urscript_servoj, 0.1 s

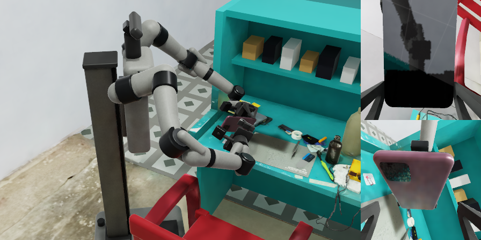R joints -23 67 -40 -97 -26 -67 4, 419 -134 258, 14 99 -10, 44 3 90, 89. L joints -42 19 -58 -51 -40 -68 17, 490 -45 216, 1 -100 -1, -44 0 -90, 78. Torso joints 601. Base. Camera 28 -1476 1248, 10 82 -56, 99 -12 0
servoj([-0.3948, 1.1672, -0.6897, -1.6945, -0.4561, -1.1659, 0.0626]) # right
rq_move(4) # right
servoj([-0.7348, 0.3284, -1.0168, -0.8968, -0.7024, -1.1930, 0.3000]) # left
rq_move(33) # left
set_torso([0.601])
set_base([0.000, 0.000, 0.0000])

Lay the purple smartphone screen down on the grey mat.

servoj([-0.3910, 1.1590, -0.6897, -1.6946, -0.4530, -1.1713, 0.0626]) # right
rq_move(0) # right
servoj([-0.7253, 0.3586, -1.0131, -0.9284, -0.6921, -1.1817, 0.2961]) # left
rq_move(147) # left
set_base([0.000, 0.000, 0.0004])
